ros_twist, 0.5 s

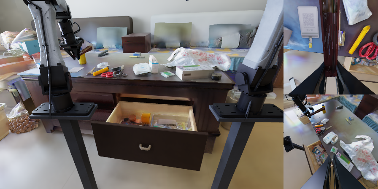R 316 -152 890, 45 60 -67, 81 -59 1, 9. L 402 440 629, 23 2 -97, 2 -100 -2, 21. Camera -408 1 801, 89 7 -45, 6 -100 -3

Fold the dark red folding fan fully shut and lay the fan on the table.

right_twist: {linear: {x: 0.000, y: 0.000, z: 0.000}, angular: {x: 0.00, y: 0.00, z: 0.00}}
right_gripper: {position: 0.009}
left_twist: {linear: {x: 0.026, y: 0.012, z: -0.098}, angular: {x: -0.05, y: 0.09, z: -0.04}}
left_gripper: {position: 0.010}
